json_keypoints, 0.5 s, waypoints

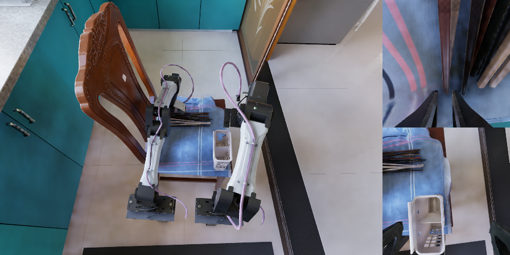R 282 -201 311, 46 -1 -89, -2 -100 0, 90. L 501 142 27, -3 27 -96, -100 -2 3, 14. Camera -140 -36 970, 50 3 -87, 6 -100 0
{"right": {"points": [225.8, -199.9, 417.7, 282.9, -146.2, 311.6, 280.2, -255.7, 311.3]}, "left": {"points": [504.8, 110.0, 142.4, 483.9, 142.0, 27.3, 518.4, 142.5, 26.4]}}

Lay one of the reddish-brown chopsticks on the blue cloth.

{"left": {"points": [506.2, 109.0, 139.9, 486.5, 141.1, 24.7, 520.9, 142.0, 24.2]}}
